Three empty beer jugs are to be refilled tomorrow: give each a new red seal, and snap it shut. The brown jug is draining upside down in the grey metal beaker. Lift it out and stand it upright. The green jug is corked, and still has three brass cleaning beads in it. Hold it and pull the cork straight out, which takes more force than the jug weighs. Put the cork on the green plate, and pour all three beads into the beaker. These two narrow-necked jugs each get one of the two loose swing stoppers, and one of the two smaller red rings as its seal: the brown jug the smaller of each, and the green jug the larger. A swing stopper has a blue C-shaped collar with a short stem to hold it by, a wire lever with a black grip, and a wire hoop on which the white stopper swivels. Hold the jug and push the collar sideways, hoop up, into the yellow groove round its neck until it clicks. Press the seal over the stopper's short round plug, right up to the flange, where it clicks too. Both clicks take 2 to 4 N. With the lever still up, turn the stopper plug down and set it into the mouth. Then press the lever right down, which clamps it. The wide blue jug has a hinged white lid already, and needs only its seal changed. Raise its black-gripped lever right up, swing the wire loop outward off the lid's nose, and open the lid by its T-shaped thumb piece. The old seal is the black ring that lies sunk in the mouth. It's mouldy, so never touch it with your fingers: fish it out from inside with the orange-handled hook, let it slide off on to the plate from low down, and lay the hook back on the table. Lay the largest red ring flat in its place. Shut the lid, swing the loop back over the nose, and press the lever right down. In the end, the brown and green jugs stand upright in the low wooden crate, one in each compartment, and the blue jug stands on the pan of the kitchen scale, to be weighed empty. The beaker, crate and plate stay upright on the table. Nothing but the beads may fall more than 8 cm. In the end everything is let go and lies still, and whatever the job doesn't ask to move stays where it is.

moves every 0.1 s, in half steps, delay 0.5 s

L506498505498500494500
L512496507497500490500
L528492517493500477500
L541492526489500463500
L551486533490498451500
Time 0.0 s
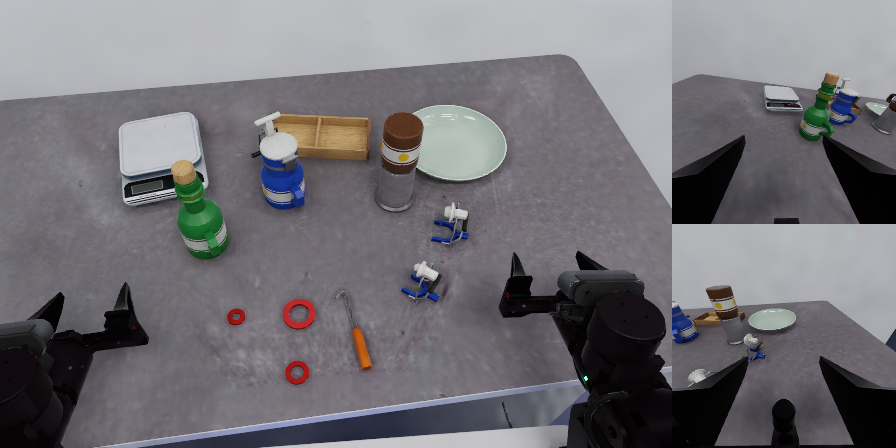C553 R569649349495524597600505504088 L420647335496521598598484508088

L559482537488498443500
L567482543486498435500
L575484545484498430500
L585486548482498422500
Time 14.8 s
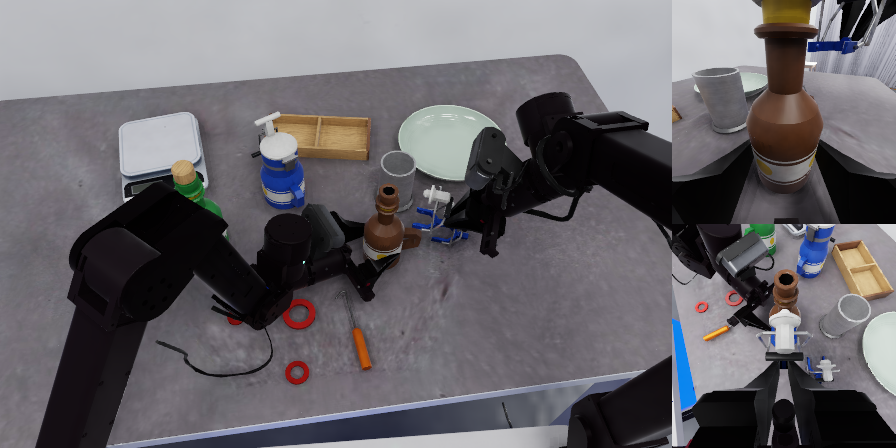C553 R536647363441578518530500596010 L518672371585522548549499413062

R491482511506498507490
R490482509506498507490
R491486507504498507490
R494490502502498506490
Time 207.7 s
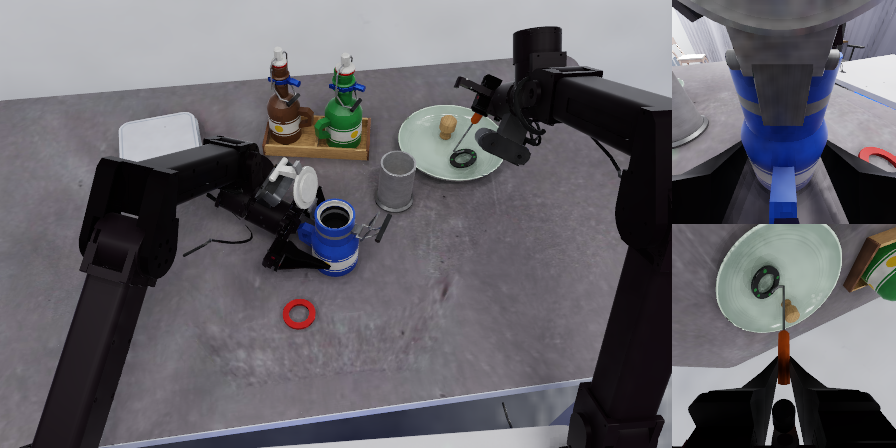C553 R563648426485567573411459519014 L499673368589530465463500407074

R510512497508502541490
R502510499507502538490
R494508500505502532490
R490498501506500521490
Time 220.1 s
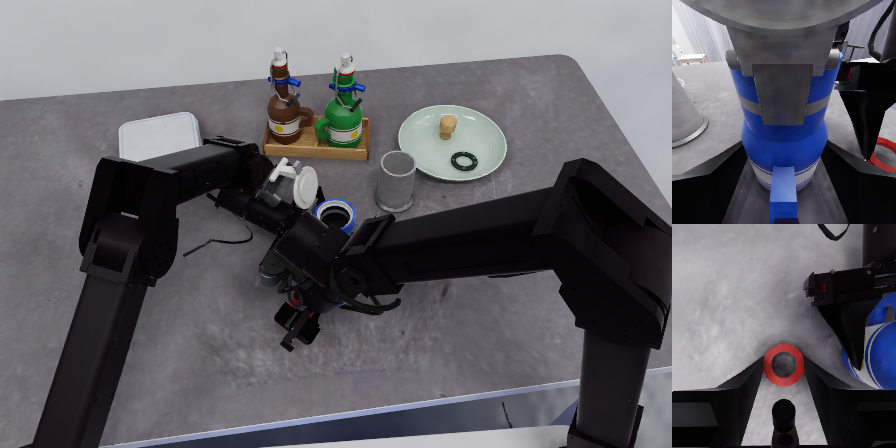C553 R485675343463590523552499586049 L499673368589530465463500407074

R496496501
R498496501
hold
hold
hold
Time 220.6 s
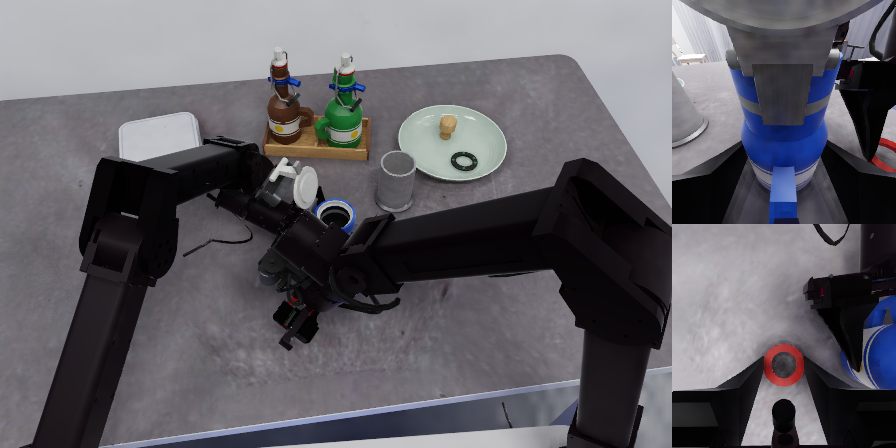C553 R484674343462590524552499586049 L499673368589530465463500407074

hold
R500494500
R500486500
R497460497497500497500
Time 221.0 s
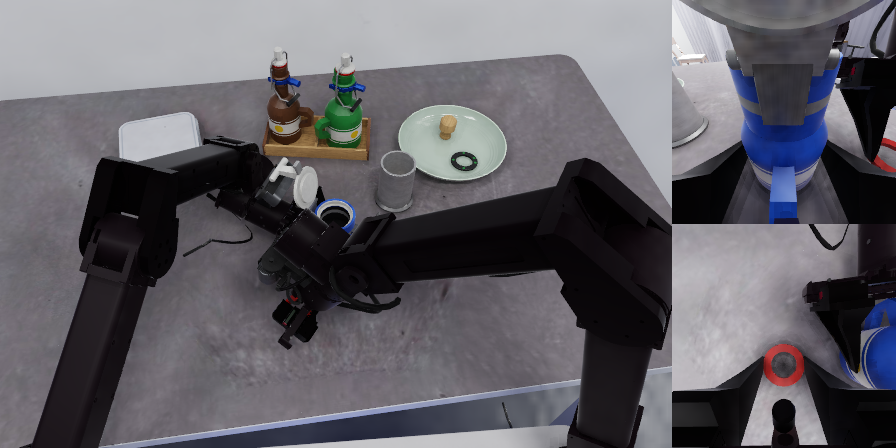C553 R484674343462589524552499586049 L499673368589530465463500407074

R496438495496502493500
R498408494492502488500
R505392494489504484500
R537404527488504481500
R566424556488504479500
R588454583488504479500
R589472585486500481500
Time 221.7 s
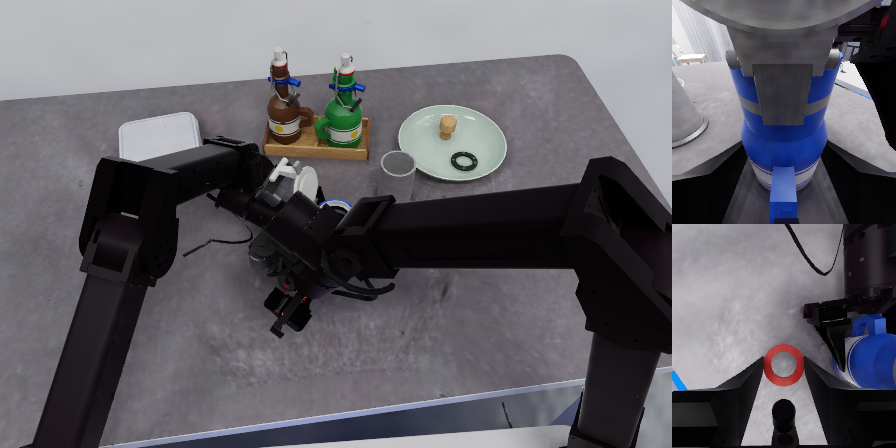C553 R481661344463590523552500586049 L499673368589530465463500407074

R572488569487498485500
R555496553490496488500
R525516528491494492500
R504534513493494496500
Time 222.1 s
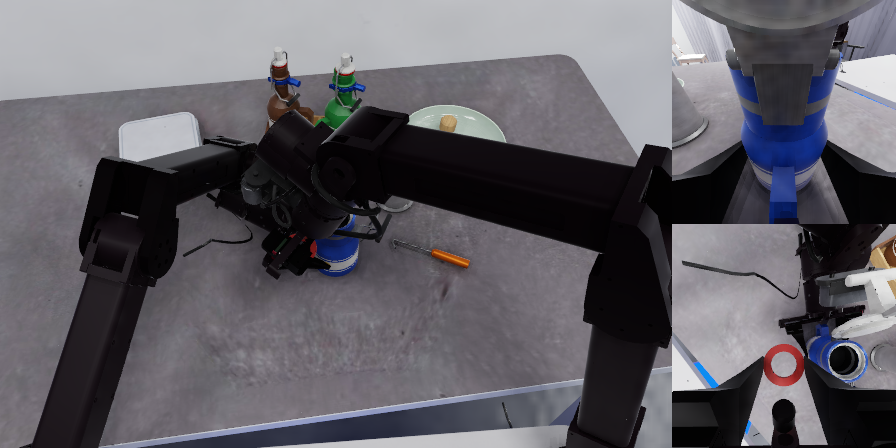C553 R489642355471594521556499583049 L499673368589530465463500407074

R491540505495496497500
R488538503
R494526500
R498516499
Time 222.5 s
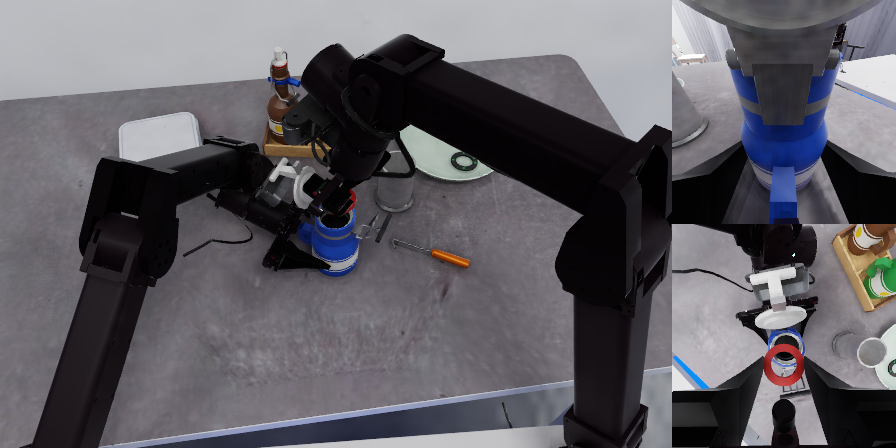C553 R499640368478596517556499583049 L499673368589530465463500407074

R499510498
R501510498
R501510498
R501510498
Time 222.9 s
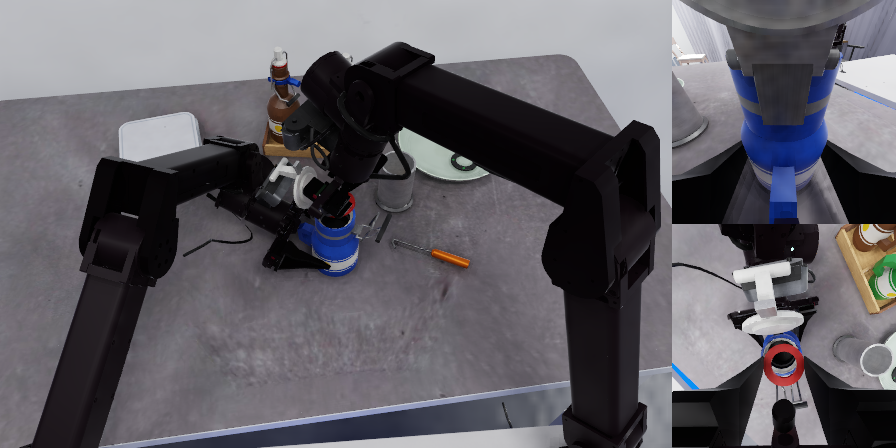C553 R498645369478596516555499583049 L499673368589530465463500407074

R501508498
R501506496
R501504498
hold
hold
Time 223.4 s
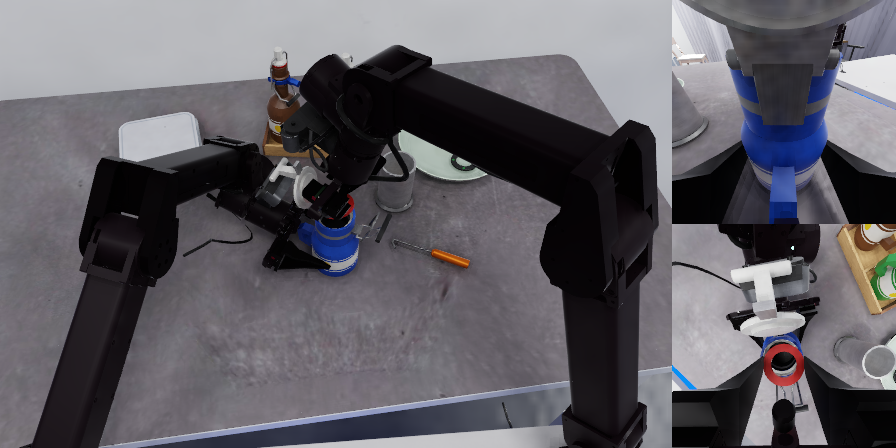C553 R498645369478596515555499583049 L499673368589530465463500407074

hold
hold
R499504498
R498508499501500502500
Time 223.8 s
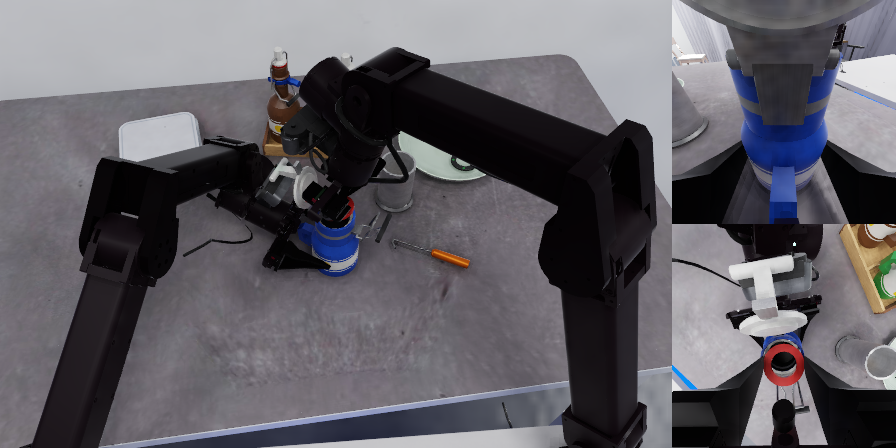C553 R498646369479597514555500584049 L499673368589530465463500407074

R498510499
R496506501
R495502504
R495500504
R493498504
R493498504
R493498504
R496498501
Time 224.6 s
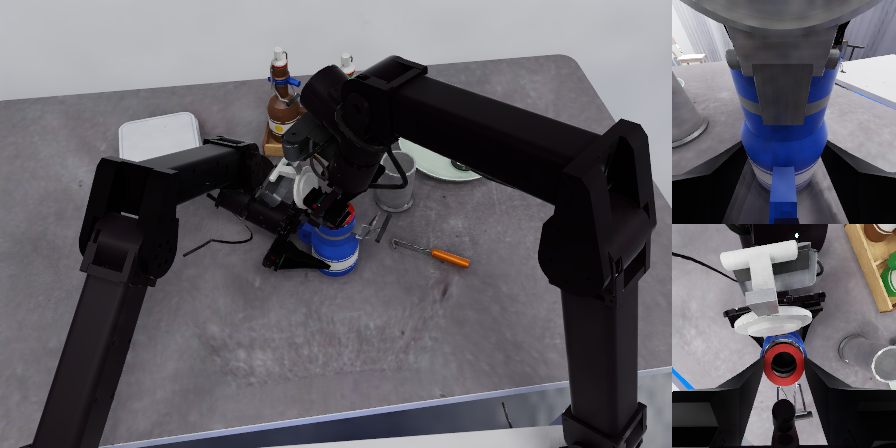C553 R498649369478597514555500584049 L499673368589530465463500407074

R496498501502502501514
R496498501502502501511
R498498501502502501506
hold
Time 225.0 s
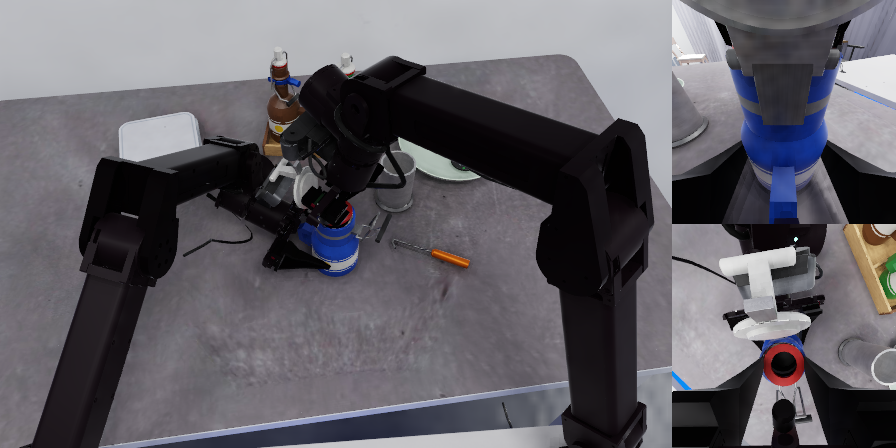C553 R497649369478597514555500584049 L499673368589530465463500407074

hold
hold
hold
hold
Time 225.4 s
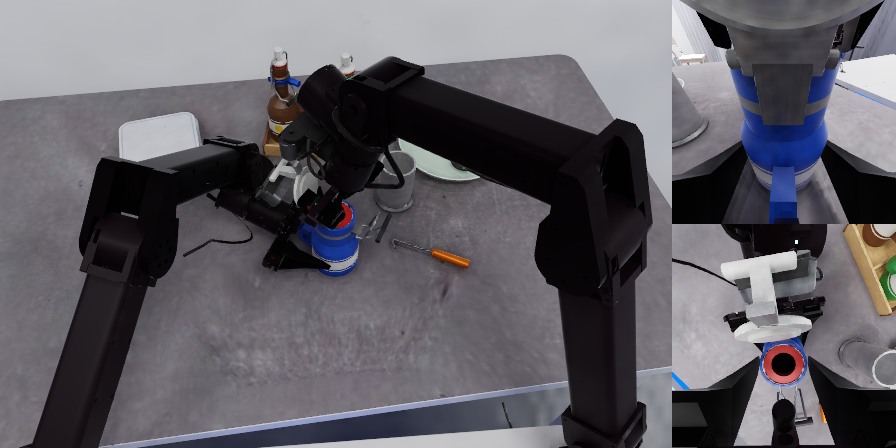C553 R496649369478596514555500584060 L499673368589530465463500407074

hold
hold
R500492500
R502486499
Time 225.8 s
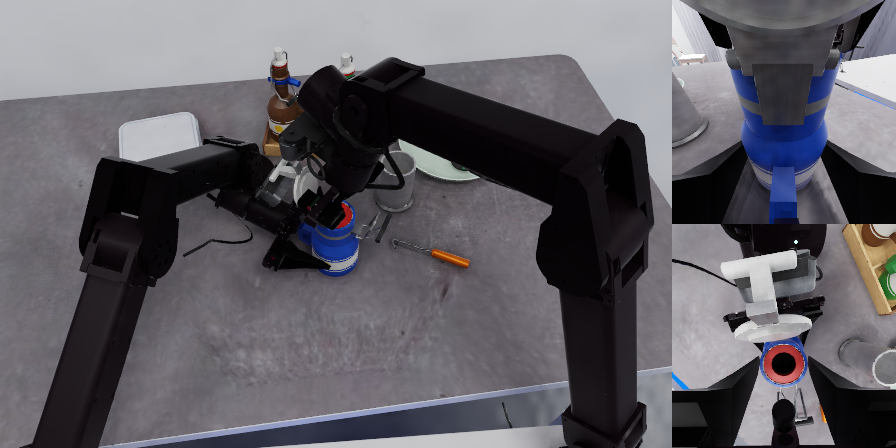C553 R497649369478596515555500583060 L499673368589530465463500407074

R507468494
R509454493
R501434496502494508500
R492422500506490513500
R463424511509480523500
R439430520512474528500
R430472524511474524500
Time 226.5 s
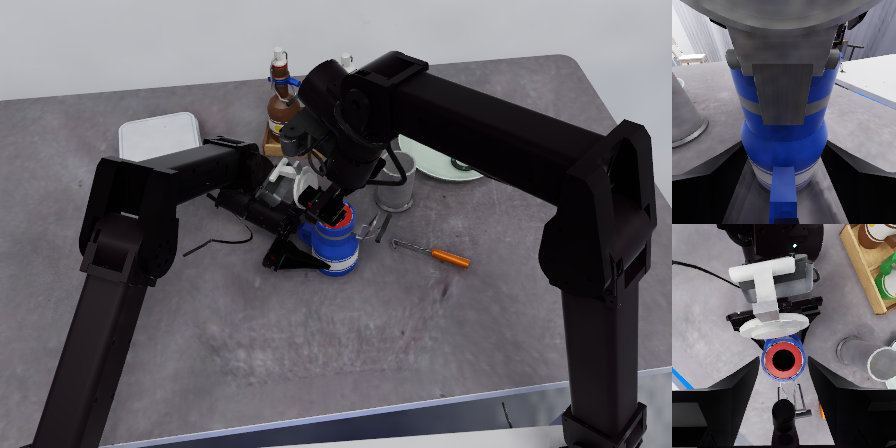C553 R497644369477596516556500583060 L499673368589530465463500407074

R431512526508478521500
R445524520506484513500
R459514516505490511500
R477508507502494506500
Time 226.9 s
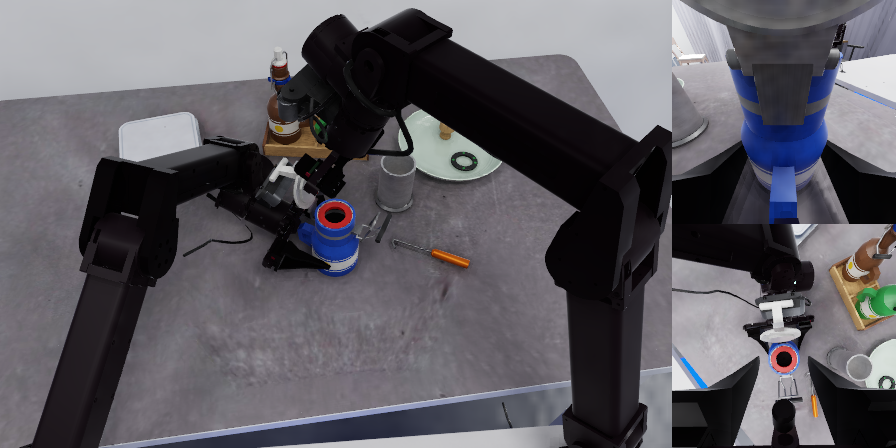C553 R491629371463591520548500588060 L499673368589530465463500407074

R488506503
R494504502
R494502502
R496504499
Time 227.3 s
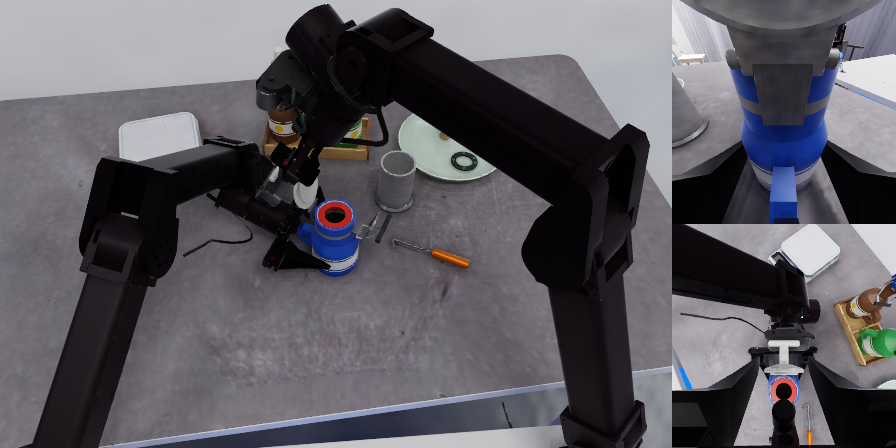C553 R482631375453586520540500592060 L499673368589530465463500407074

R496504499
R498504499
hold
hold
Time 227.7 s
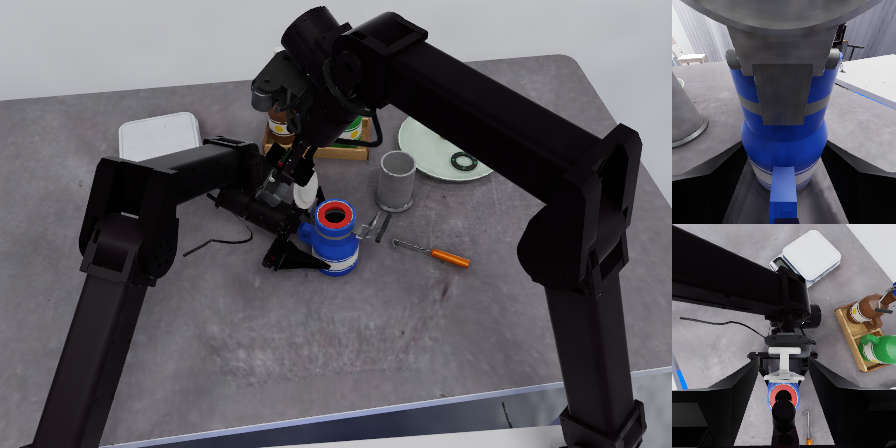C553 R481631376452586520539500592060 L499673368589530465463500407074

hold
R497506503
R491510507
R486518508
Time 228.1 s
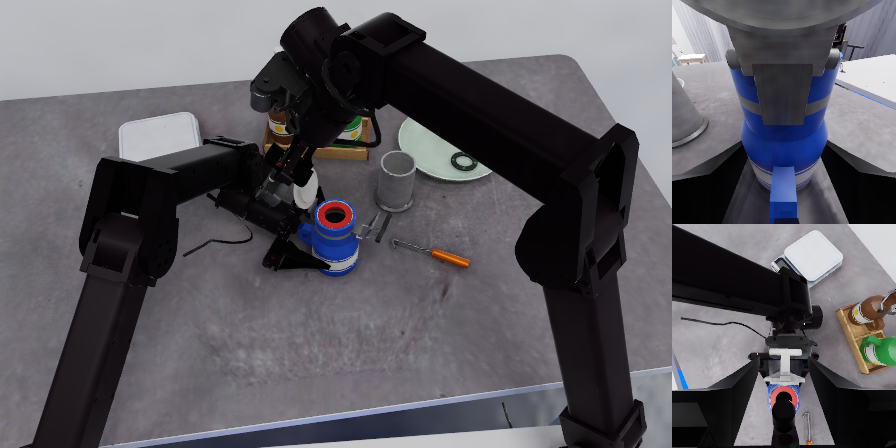C553 R480631376452586519538501592060 L499673368589530465463500407074

R481522507500498500500
R483516505
R488512503
R492504502502500501479
R496502501501500502479
R498502499500500500489
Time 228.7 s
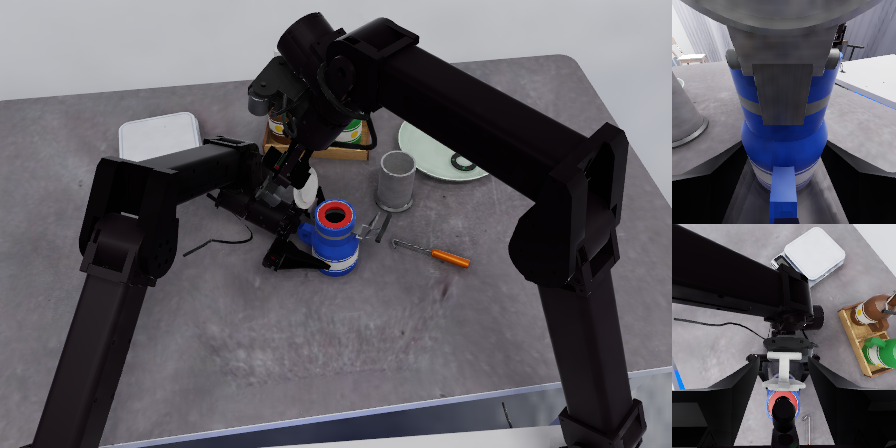C553 R479635377452586519538501593060 L499673368589530465463500407074

R498500499500500500495
R499500498500500500495
R499500498500500500495
R503496497500500500505
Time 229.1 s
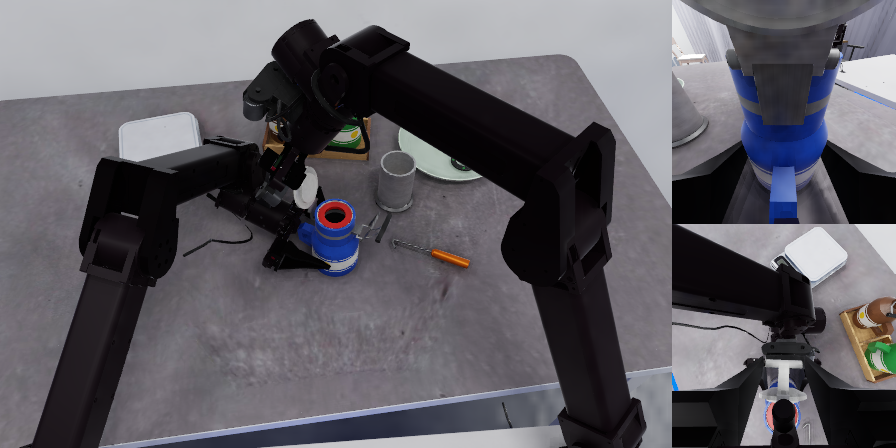C553 R477636378452586519537501593044 L499673368589530465463500407074

R509492493
R524484489501500504500
R537476483502500506500
R546474480502500506500
R548482480500500506500
R548490478500498506500
R550496477499498504500
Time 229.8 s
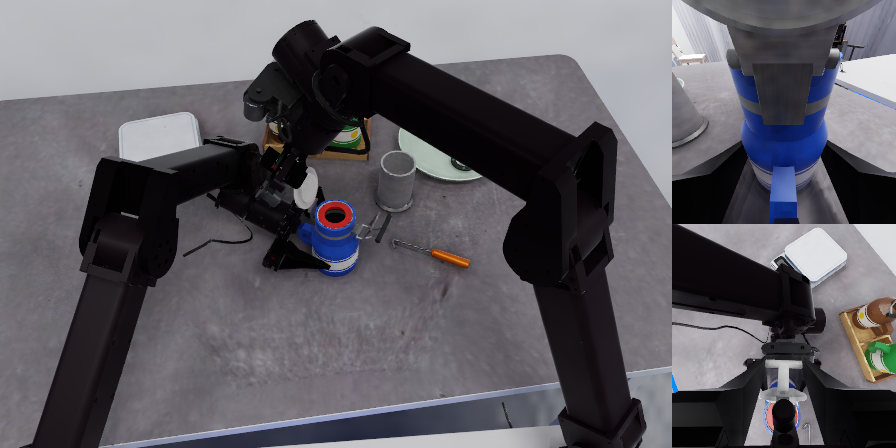C553 R478635377450585520537500593044 L499673368589530464463500407074

R550504477499498504500
R550512477501500504500
R548520480501500504500
R548528480501500502500
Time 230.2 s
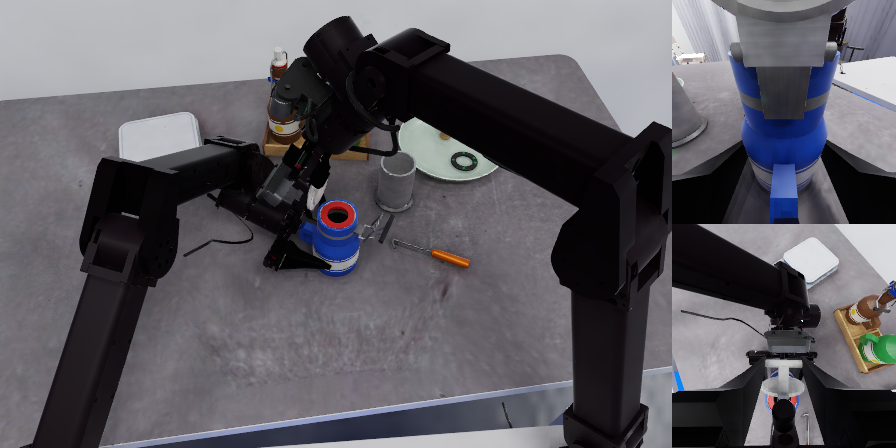C553 R486631374446581522538500593044 L499673368589529464463498407074

R546536480499498502500
R545542483498500501500
R536542488500500500500
R527534492
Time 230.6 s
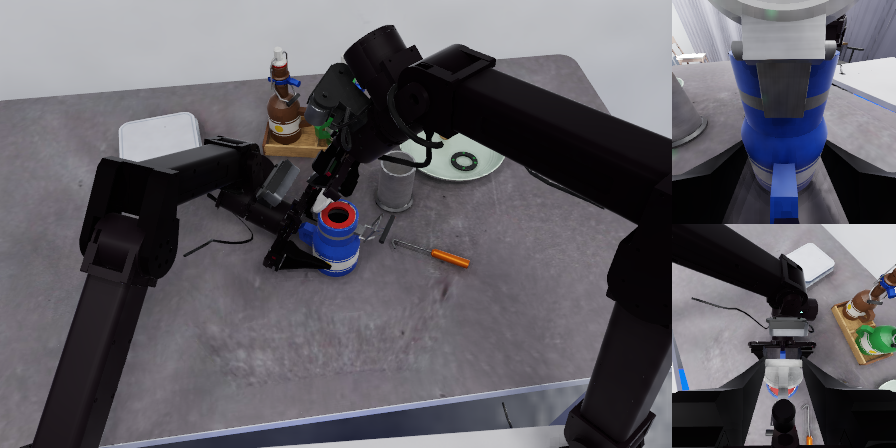C553 R494631371441577524538500593044 L499673368589529464463498407074

R522530496501502502500
R520528496
R514518498
R509508502
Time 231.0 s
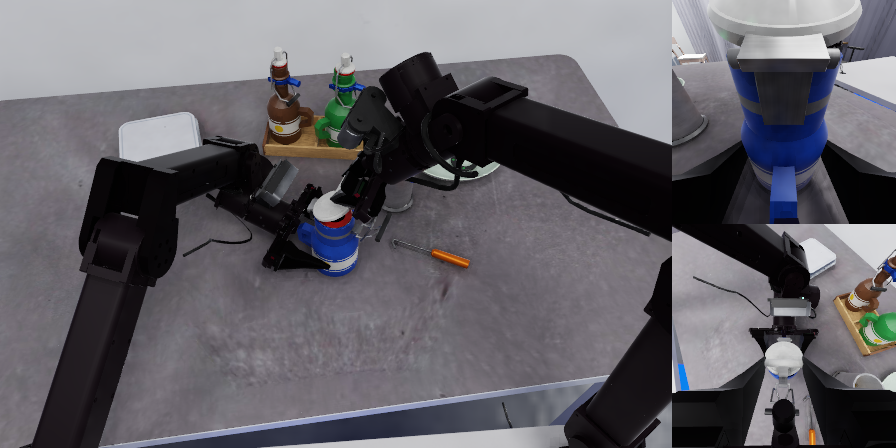C553 R501637367438575524537501593044 L498673368589529465463499407074

R509508502
R509508502
R509508502499502496516
R509508502499502496516
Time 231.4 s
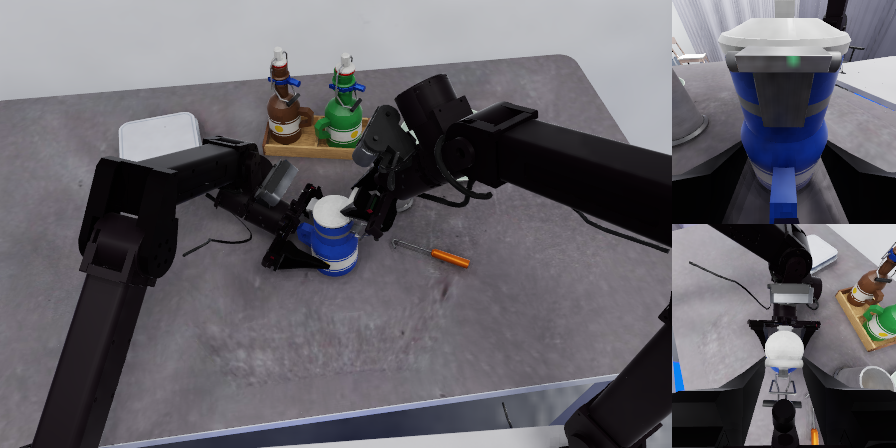C553 R503641366436573524536501593044 L498673368589529465463499407074

R506504500499502498510
hold
R498496501
R498494501
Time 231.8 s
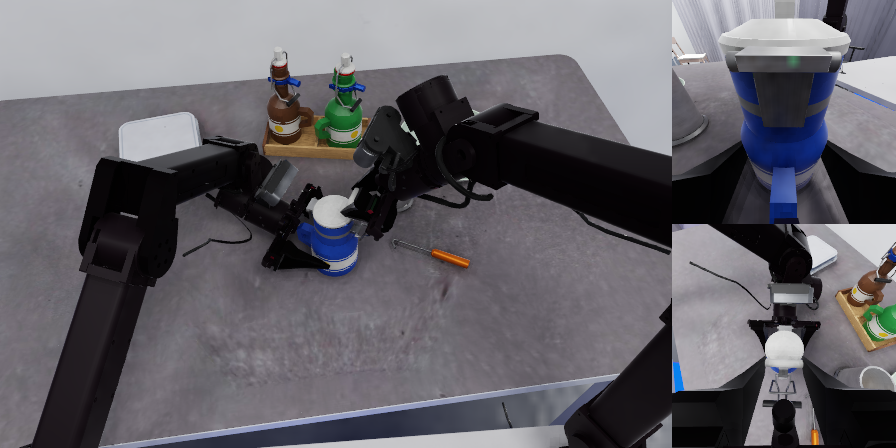C553 R503642366437574524536501593049 L498673368589530465463500407074

R498494501
R498494501
R502498499499500498500
R508500498498500494500
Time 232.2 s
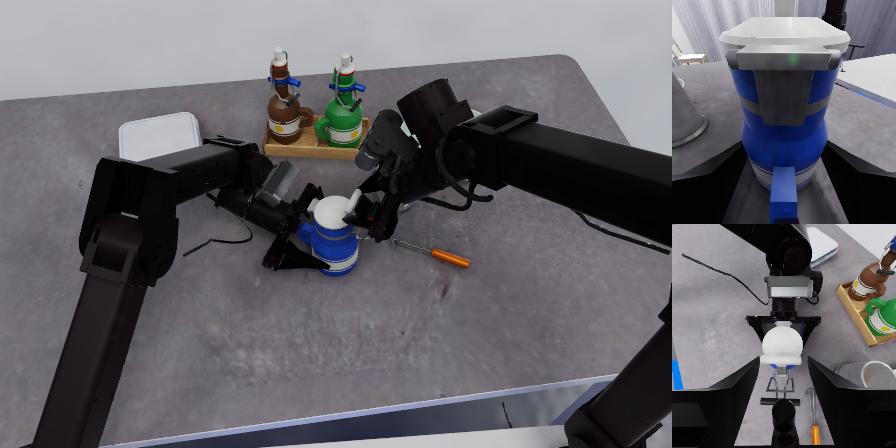C553 R504643366438575524537501593059 L498673368589530465463500407074

R519502493493500483500
R528506488490500474500
R537512483486498467500
R541516478483498461500
R536514481485498469500
R527512484489498476500
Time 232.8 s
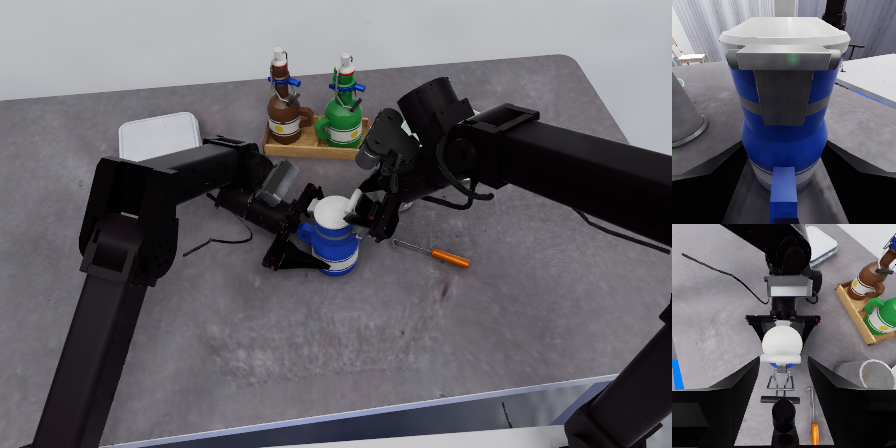C553 R506642366441577523538501593059 L499673368589530465463500407074

R516510489492498486500
R507506494496500493500
R501504496
hold
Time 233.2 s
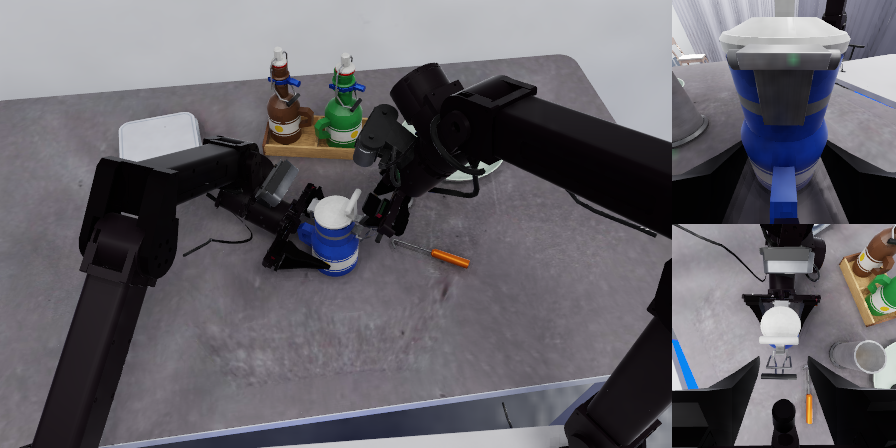C553 R512642364458589517537500593059 L499673368589530465463500407074

hold
hold
hold
hold
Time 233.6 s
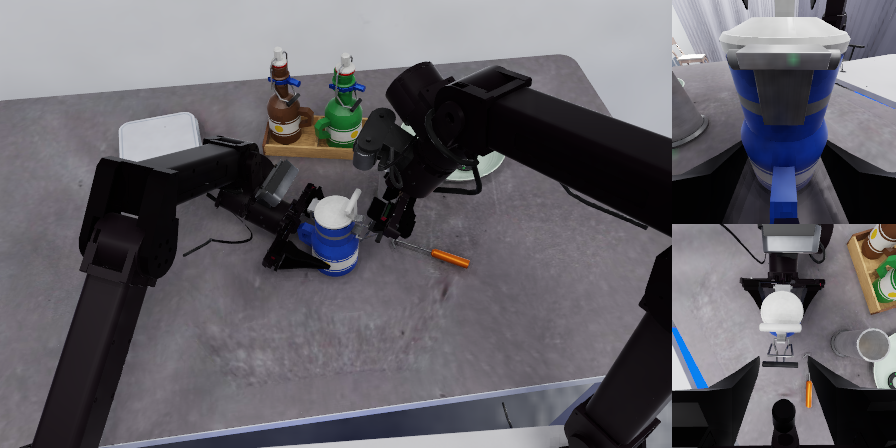C553 R513643363463592515537500593059 L499673368589530465463500407074

hold
hold
hold
R498504501500502500500
R496506499502504501500
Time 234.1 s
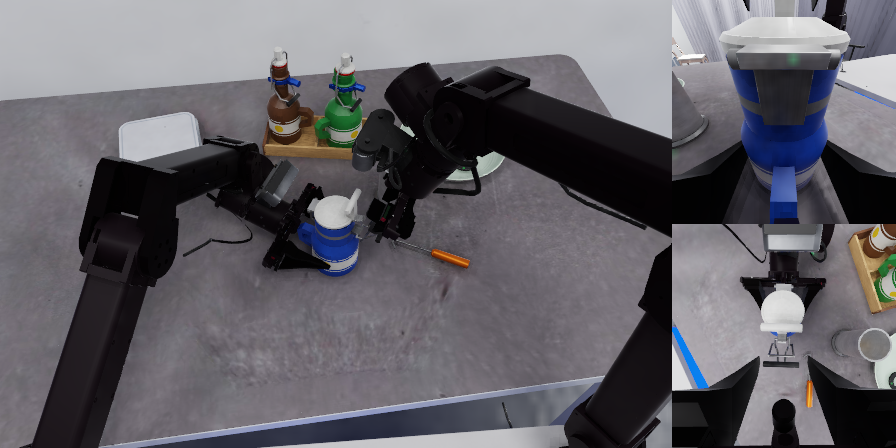C553 R513644363463592514537501593059 L499673368589530465463500407074

R494512500
R492516500502504501500
R492512502
R495510504
R497506503502502499473
R499506502500500500473
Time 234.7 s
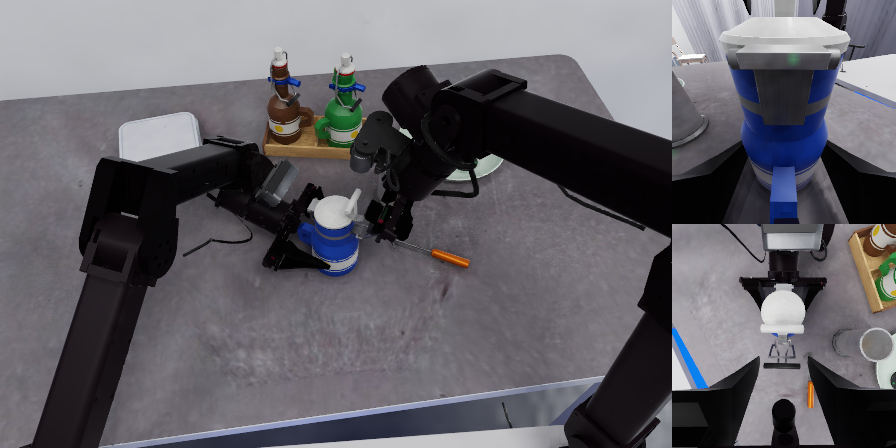C553 R513645362463592515539501592059 L499673368589530465463500407074

R500504500500500500485
hold
hold
hold
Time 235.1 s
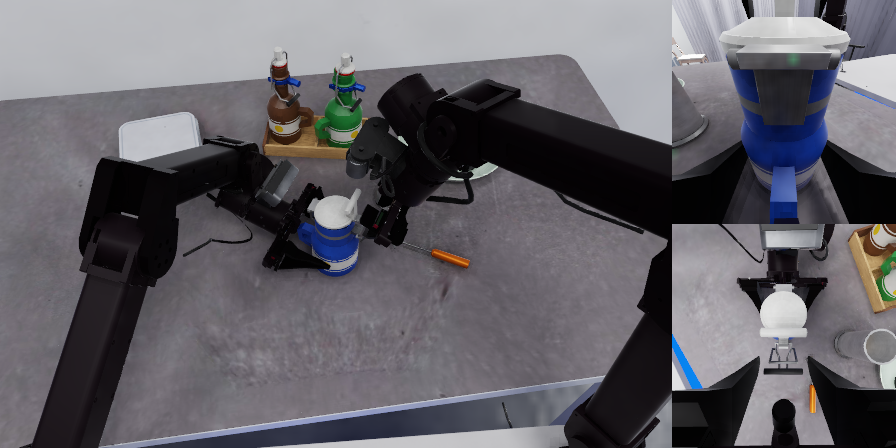C553 R512646363463592517540499592048 L499673368589530465463500407074

R497500503501500504507
R493496504504500507500
R486494508506500515500
R478490510509500518500
R469490515510500522500
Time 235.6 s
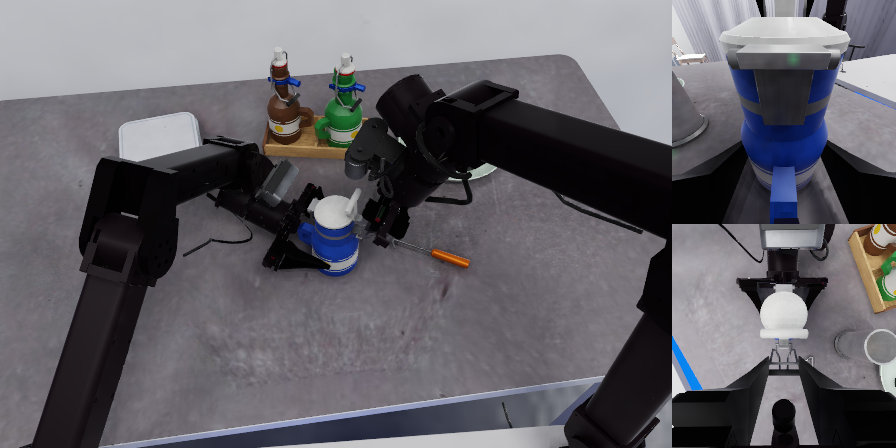C553 R511647363463592516540500592036 L499673368589530465463500407074

R465490516512500526500
R469492515510500522500
R475496514507500519500
R482494509506500513500
